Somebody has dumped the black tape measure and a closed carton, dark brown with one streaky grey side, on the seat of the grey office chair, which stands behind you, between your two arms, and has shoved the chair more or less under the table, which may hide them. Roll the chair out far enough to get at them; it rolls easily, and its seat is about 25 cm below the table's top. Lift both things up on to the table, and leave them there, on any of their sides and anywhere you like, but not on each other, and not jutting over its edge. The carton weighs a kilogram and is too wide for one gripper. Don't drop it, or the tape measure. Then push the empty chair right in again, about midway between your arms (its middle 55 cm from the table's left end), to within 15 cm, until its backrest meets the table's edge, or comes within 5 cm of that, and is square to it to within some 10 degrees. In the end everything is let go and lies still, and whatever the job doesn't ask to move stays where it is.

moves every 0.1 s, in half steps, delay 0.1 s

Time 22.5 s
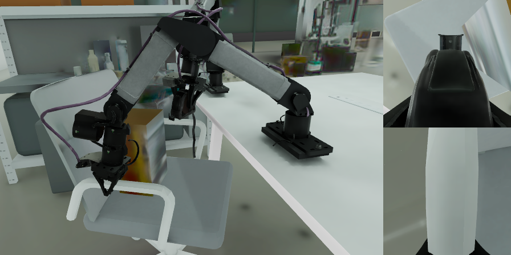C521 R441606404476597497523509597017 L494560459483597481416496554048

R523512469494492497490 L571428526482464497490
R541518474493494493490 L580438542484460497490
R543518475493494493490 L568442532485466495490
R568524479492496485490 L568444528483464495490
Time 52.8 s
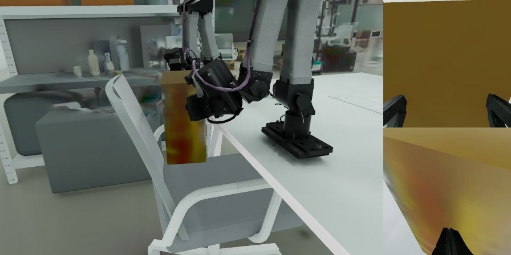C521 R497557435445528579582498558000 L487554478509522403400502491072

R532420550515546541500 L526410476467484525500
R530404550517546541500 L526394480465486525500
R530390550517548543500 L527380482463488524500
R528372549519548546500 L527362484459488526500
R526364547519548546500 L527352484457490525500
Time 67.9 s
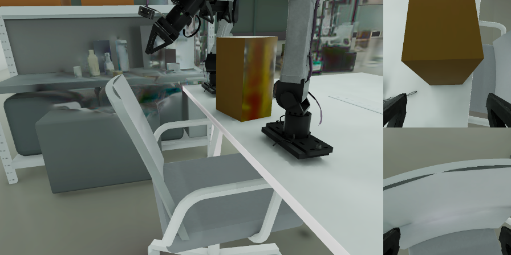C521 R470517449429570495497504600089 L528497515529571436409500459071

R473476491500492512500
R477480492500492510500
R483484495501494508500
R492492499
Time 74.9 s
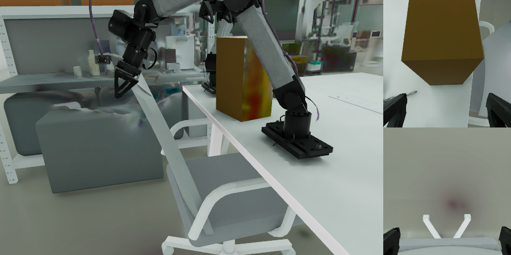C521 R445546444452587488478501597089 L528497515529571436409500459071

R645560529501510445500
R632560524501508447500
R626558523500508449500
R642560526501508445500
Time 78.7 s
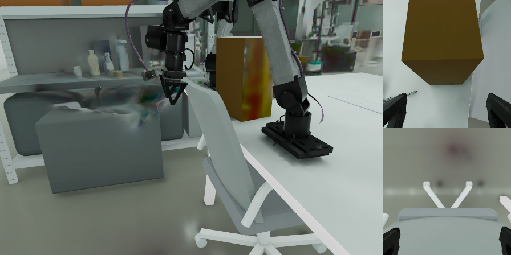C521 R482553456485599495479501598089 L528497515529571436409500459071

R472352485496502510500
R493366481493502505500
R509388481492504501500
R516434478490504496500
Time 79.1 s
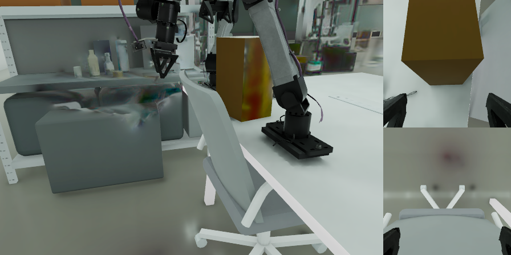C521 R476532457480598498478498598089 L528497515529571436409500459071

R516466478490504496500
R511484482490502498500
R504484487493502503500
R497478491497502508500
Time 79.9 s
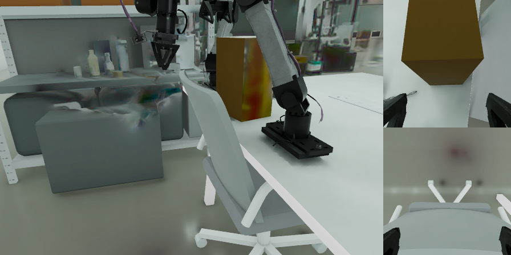C521 R478528455485599493479503598089 L528497515529571436409500459071

R500480500503502507500
R500482500503500507500
R502488502
hold
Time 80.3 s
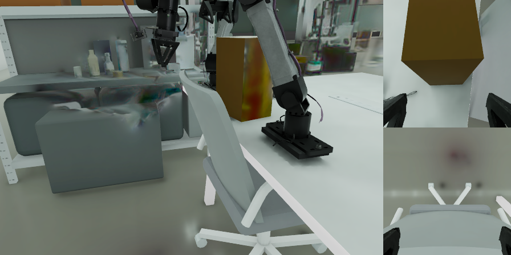C521 R478525454481598494480502598089 L528497515529571436409500459071

R500504502
R498508502
R498508502
R500508502
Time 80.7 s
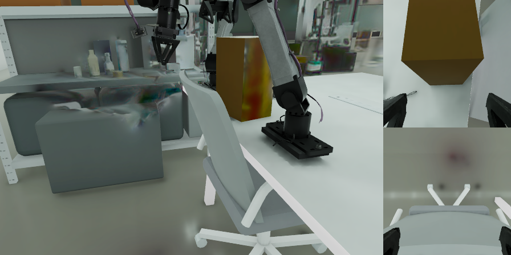C521 R478525454481598494480502598089 L528497515529571436409500459071

R500508502
R500508500
R502508500
R502508500
R502506500
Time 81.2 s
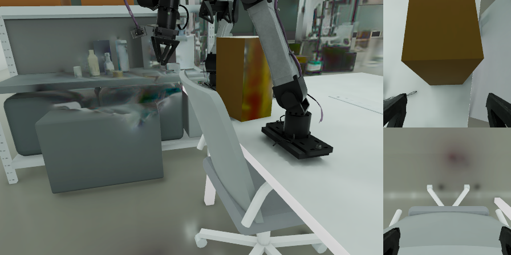C521 R478525454481598494480502598089 L528497515529571436409500459071

R500504500
hold
hold
hold
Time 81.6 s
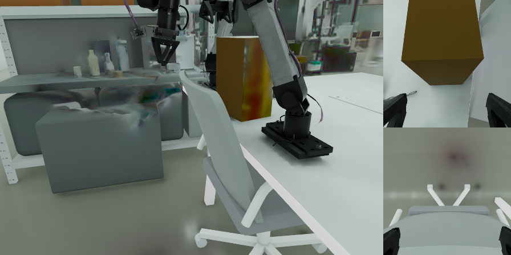C521 R478525454481598494480502598089 L528497515529571436409500459071

hold
hold
hold
hold
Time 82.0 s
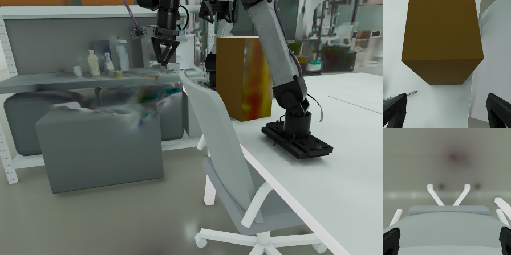C521 R478525454481598494479502598089 L528497515529571436409500459071

hold
hold
hold
hold
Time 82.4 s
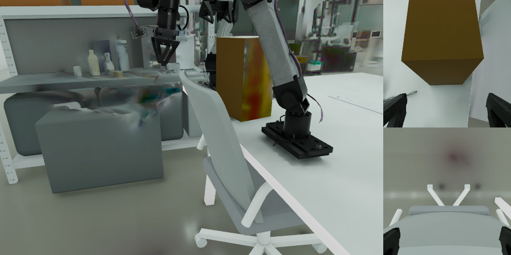C521 R478525454481598494479502598089 L528497515529571436409500459071

done
